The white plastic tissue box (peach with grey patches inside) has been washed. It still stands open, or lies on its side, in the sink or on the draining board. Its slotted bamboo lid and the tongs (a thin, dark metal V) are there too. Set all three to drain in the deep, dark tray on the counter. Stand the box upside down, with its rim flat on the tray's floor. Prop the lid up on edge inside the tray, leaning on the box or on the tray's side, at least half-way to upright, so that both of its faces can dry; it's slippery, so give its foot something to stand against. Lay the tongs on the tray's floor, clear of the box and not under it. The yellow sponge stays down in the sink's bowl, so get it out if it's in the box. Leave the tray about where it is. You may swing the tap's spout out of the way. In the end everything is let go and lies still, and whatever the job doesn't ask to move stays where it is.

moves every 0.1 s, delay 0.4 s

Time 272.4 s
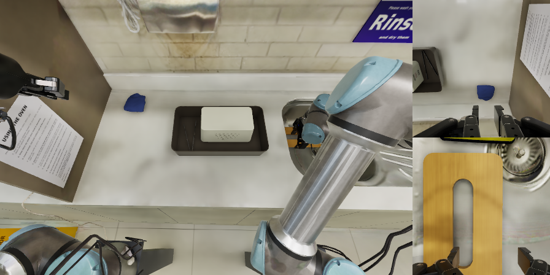C561 R610725368500600500499500400079 L411586329502588547400500505024

R501506501
R501506501
R500505500
R500505500
R500505500
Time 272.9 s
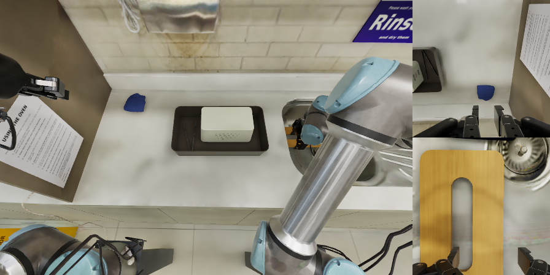C561 R610727368500600500499500400079 L411586329502588547400500505024

R500504500
R500504500
R500504500
R500504500
R500504500
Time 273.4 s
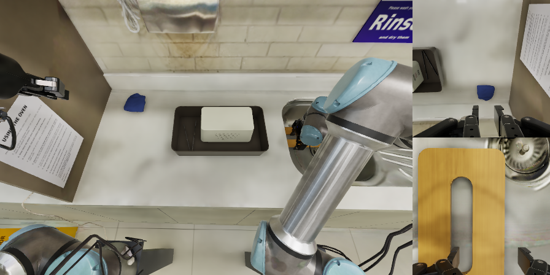C561 R610728368500600500499500400079 L411586329502588547400500505024

R500504500
R500504500
R500504500
R500503500
R501502501
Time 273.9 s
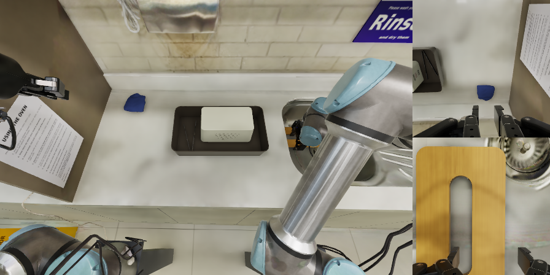C561 R610729368500600500499500400079 L411586329502588547400500505024

hold
hold
hold
hold
hold
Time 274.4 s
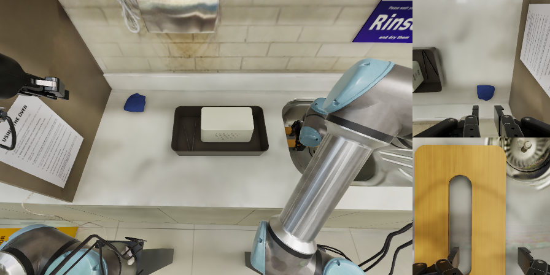C561 R611730368500600500499500400079 L411586329502588547400500505024

R500500500500500500460
R499500499500500500460
R499500499500500500460
R499500499
R499500499500500500460
R499500499500500500460
R499499499500500500460
R499499499500500500460
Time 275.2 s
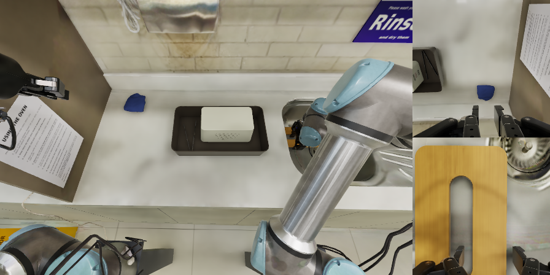C561 R611730368500600500499500400053 L411586329502588547400500505024

R499499499500500500460
R500499500
hold
hold
hold
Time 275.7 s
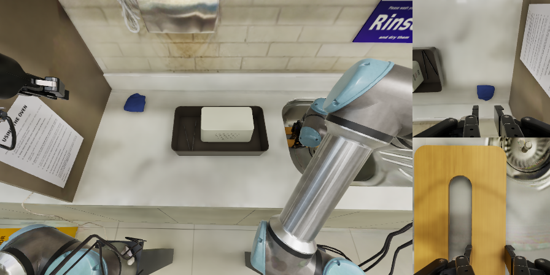C561 R610730368500600500499500400046 L411586329502588547400500505024

R500496500
R500493499
R501487499
R502483497
R502483498
R502484498
R502486498
R502490498
R501493499
R501496499
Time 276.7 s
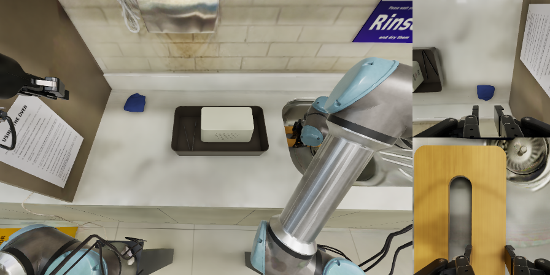C561 R611726368500600500499500400046 L411586329502588547400500505024

R501497500
hold
hold
hold
hold
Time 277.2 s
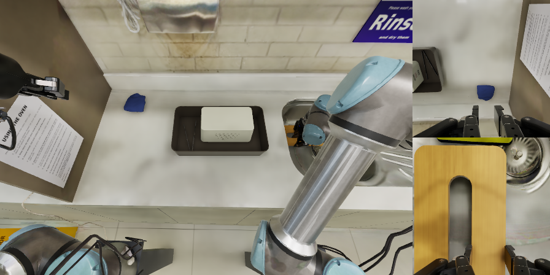C561 R611724367500600500499500400046 L411586329502588547400500505024

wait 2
R500497500
R502488499502498501490
R505474498505495502490
R508457495509491502490
R510440492513488503490
R512424488517484502490
R512411483520481501490
R511401477523478499490
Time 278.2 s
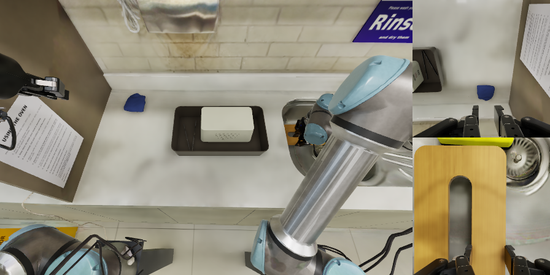C561 R612720367499600502501502400046 L411586329502588547400500505024

R507395471526475496490
R503392466528473493490
R498394462529472489490
R492398458529471485490
R486405457529472482490
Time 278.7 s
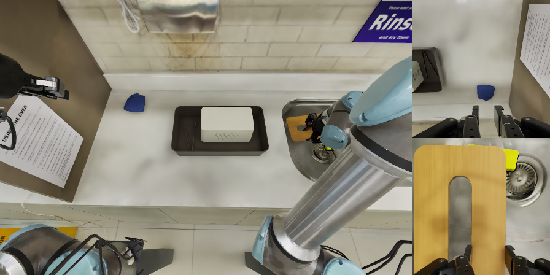C561 R616694362496598521520522404046 L411586329502588547400500505024

R481414456528472479490
R477424458527473477490
R475435461525475475490
R474446465522478475490
R475456470519481476490
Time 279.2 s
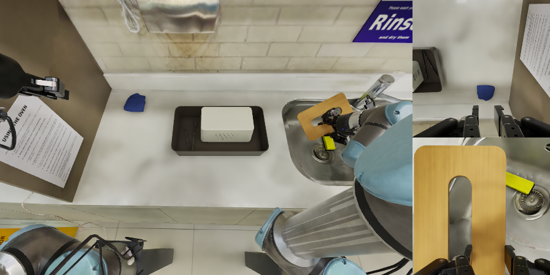C561 R614660349498586551553544428046 L411586329502588547400500505024

R477466475516484478490
R480475480513487481490
R485483486509490486490
R490490491506494491490
R494495495503496495490
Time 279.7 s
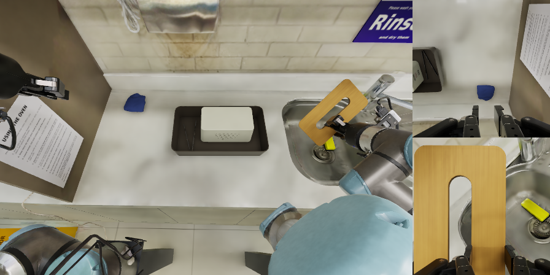C561 R607645339504573568576542450046 L411586329502588547400500505024

R497498498502498498490
hold
hold
hold
hold
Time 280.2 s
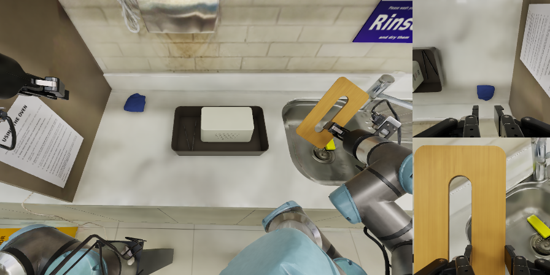C561 R603641336506567574584536460046 L411586329502588547400500505024

hold
hold
R499501501499499498490
R495502503498496494490
R489503507497490488490
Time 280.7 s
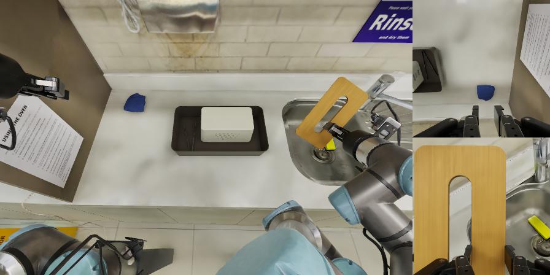C561 R603641336506567574585536461046 L411586329502588547400500505024

R481504512496483481490
R473505518495476473490
R464506523495469466490
R454506527495463459490
R445505530496458453490
R436504532497455449490
R427502533499453446490
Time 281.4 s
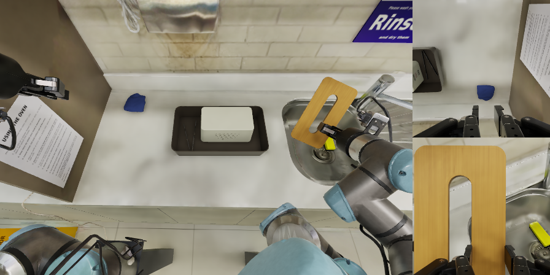C561 R597642340507569573596515477046 L411586329502588547400500505024

R419500532501452444490
R411498529503452443490
R405496524506453443490
R401494517508454444490
R400493509510457447490
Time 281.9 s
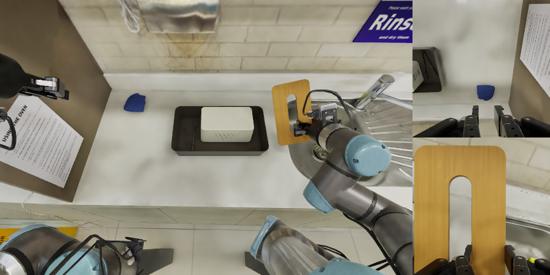C561 R580644348508567573593469518046 L411586329502588547400500505024

R402492502511461451490
R407492495511465455490
R415493490511470461490
R426494487510475467490
R440495487509480474490
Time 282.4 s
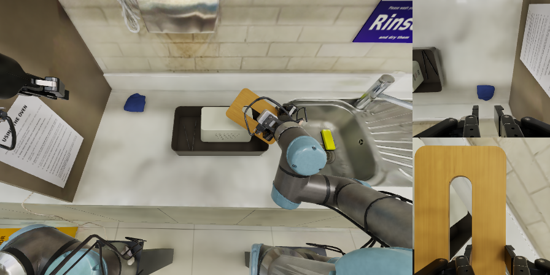C561 R552643355507557582543424549046 L411586329502588547400500505024

R456496489507486481490
R472497493505491488490
R484498496503495493490
R492499498501498497490
R496499499
